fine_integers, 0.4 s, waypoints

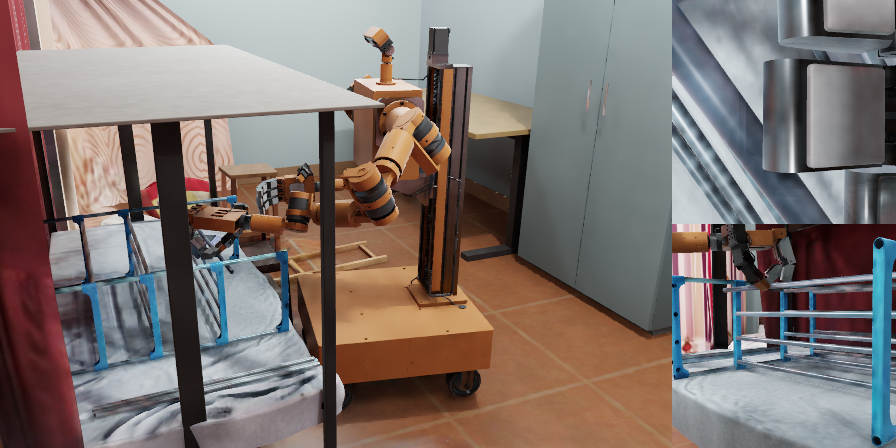R 321 -323 217, -5 99 12, -59 -12 80, 114, tips -131 -31 146, -225 -161 109, -204 -194 105, -174 -219 94. L 629 312 222, -8 -5 -100, 91 42 -9, 0, tips -140 68 118, -121 92 111, -67 84 92, -45 109 84. Base. Camera 587 2128 964, -17 -92 -34, -98 18 0
32101,-32268,21658,-6209,17330,19804,11400,-13053,-3082,14645,-22537,-16109,10939,-20367,-19415,10519,-17439,-21913,9394,62929,31180,22169,-16723,-26093,1227,0,-13958,6827,11849,-12114,9174,11135,-6699,8421,9214,-4538,10880,8361,0,0,0

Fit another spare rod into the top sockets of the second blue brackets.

32128,-32255,21755,-6201,17315,19802,11360,-13117,-3140,14600,-22492,-16080,10967,-20342,-19396,10529,-17404,-21887,9415,62661,30823,21969,-16748,-26168,1228,0,-14002,6858,11797,-12176,9256,11263,-6691,8412,9206,-4528,10865,8337,0,0,1
